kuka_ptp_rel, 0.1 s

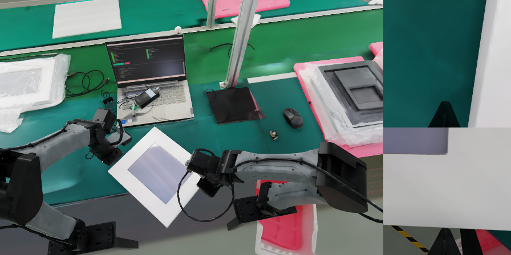R joints 60 72 32 -39 0 18, 107 -126 26, 10 17 -98, 67 -74 -6, 0. L joints -22 97 55 -46 -1 25, 263 209 24, 4 1 -100, -73 -68 -4, 0. Camera -91 -36 817, 48 -8 -87, -17 -99 0

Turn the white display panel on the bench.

R: PTP_REL {A1 0.09, A2 -0.18, A3 -0.22, A4 0.16, A5 0.33, A6 0.31}
L: PTP_REL {A1 0.06, A2 0.15, A3 -0.03, A4 -0.03, A5 0.06, A6 0.39}
